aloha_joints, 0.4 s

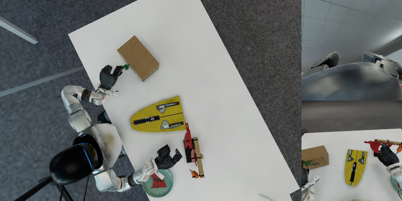R joints 6 -31 -2 -32 79 18 -36, 311 -152 214, 50 52 69, 85 -44 -29, 40, tips -25 57 123, -25 111 123, -53 48 55. L joints 20 55 -25 -38 17 70 73, 239 310 126, 82 27 -51, 48 15 86, 38, tips 26 57 122, 30 111 119, 58 47 55. Camera 298 64 1049, 2 4 -100, 92 -40 0
[0.345, 0.965, -0.440, -0.655, 0.291, 1.216, 1.273, 0.39, 0.026, 0.057, 0.122, 0.030, 0.111, 0.119, 0.058, 0.047, 0.055, 0.110, -0.534, -0.041, -0.551, 1.374, 0.311, -0.631, 0.42, -0.025, 0.057, 0.123, -0.025, 0.111, 0.123, -0.053, 0.048, 0.055]

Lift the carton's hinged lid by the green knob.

[0.285, 0.946, -0.456, -0.542, 0.287, 1.145, 1.266, 0.46, 0.026, 0.058, 0.122, 0.030, 0.111, 0.119, 0.058, 0.047, 0.055, 0.110, -0.534, -0.041, -0.551, 1.374, 0.311, -0.631, 0.40, -0.025, 0.057, 0.123, -0.025, 0.111, 0.123, -0.053, 0.048, 0.055]
